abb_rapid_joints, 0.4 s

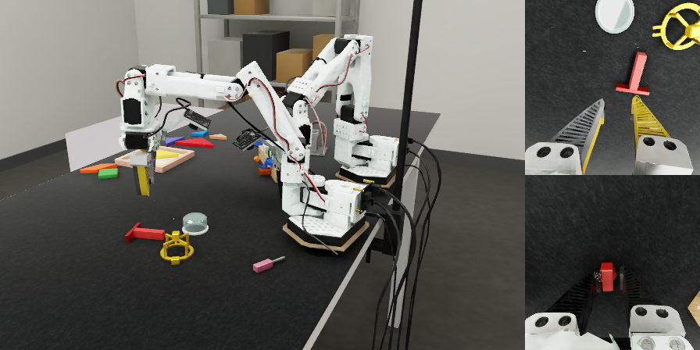R joints -60 -1 44 47 -92, 92 13 15, 1 1 -100, 81 -59 0, 11. L joints -27 33 -37 92 96, 232 221 79, 3 1 -100, -41 91 0, 19. Camera -224 738 340, 42 -84 -35, -89 -45 0
T_ROB_R: MoveAbsJ [-59.7,-1.1,44.3,46.5,-92.1], vmax, fine, tool0;
T_ROB_R: g_MoveTo 11.1;
T_ROB_L: MoveAbsJ [-27.4,33.5,-37.2,92.2,95.8], vmax, fine, tool0;
T_ROB_L: g_MoveTo 19.4;

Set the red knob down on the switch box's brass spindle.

T_ROB_R: MoveAbsJ [-50.0,-6.6,35.5,59.7,-83.8], vmax, fine, tool0;
T_ROB_R: g_MoveTo 0.0;
